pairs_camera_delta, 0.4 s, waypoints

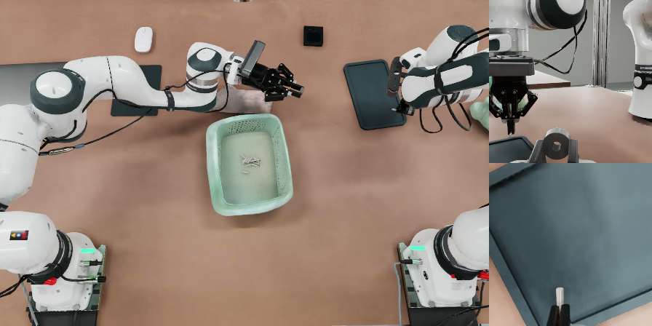R 513 -177 1120, 1 35 93, 26 -90 34, 4. L 163 -216 1027, 92 38 -15, -40 86 -32, 21. Camera 1035, -1 -35 -94

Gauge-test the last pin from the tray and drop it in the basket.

R: position x=-147 y=-10 z=-95 rotation rx=+0.2 ry=+8.1 rz=+21.0 grip=-4 | L: position x=+0 y=+0 z=+0 grip=-21
